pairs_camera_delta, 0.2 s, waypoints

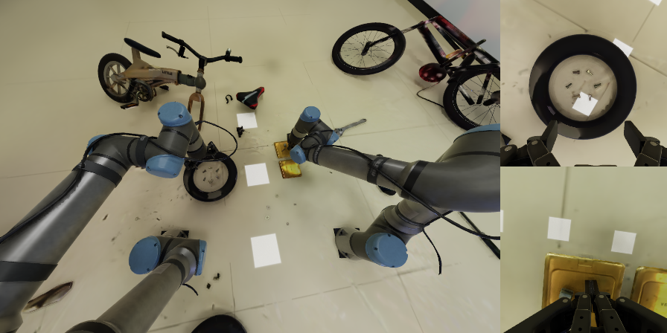R 252 -117 894, -2 37 93, 30 89 -35, 4. L -208 -18 652, -3 37 93, 80 -55 24, 88. Camera 807, 3 -37 -93

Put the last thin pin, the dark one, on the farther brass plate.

R: position x=+0 y=+3 z=+5 rotation rx=-0.1 ry=+0.0 rz=+0.0 grip=-2 | L: position x=+0 y=+0 z=+0
